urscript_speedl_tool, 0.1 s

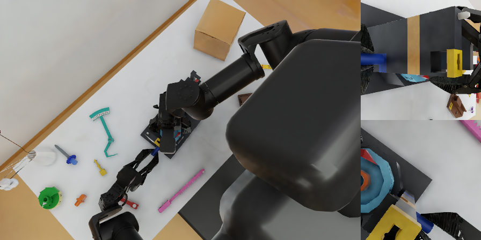R -37 979 149, 0 99 -15, -100 0 3, 90. L -102 982 69, 52 52 67, 78 1 -62, 16. Camera 1049, 0 98 20, 100 0 0

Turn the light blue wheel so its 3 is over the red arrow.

speedl(in_tool([0.000, 0.000, 0.000, 0.00, 0.00, 0.00]), a=5) # right
rq_move(13) # right
speedl(in_tool([0.014, -0.002, 0.011, 0.00, 0.00, 0.00]), a=5) # left
rq_move(244) # left
